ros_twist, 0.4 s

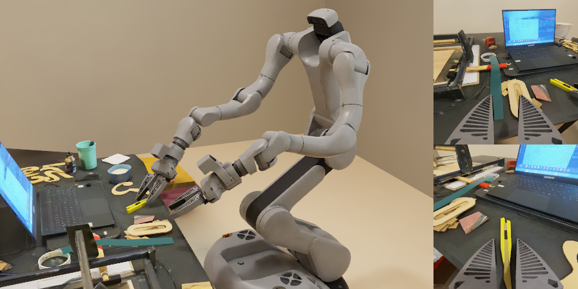R 624 25 20, 70 34 -63, 44 -90 0, 42. L 602 294 97, 80 -25 -54, -30 -96 0, 52. Base. Camera 1062 1595 824, -40 -85 -34, -91 43 0

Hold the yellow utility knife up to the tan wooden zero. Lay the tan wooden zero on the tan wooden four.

right_twist: {linear: {x: 0.004, y: 0.003, z: 0.007}, angular: {x: 0.00, y: -0.01, z: 0.00}}
right_gripper: {position: 0.043}
left_twist: {linear: {x: 0.000, y: -0.001, z: 0.000}, angular: {x: 0.00, y: 0.00, z: 0.00}}
left_gripper: {position: 0.054}
cmd_vel: {linear: {x: 0.000, y: 0.000}, angular: {z: 0.000}}
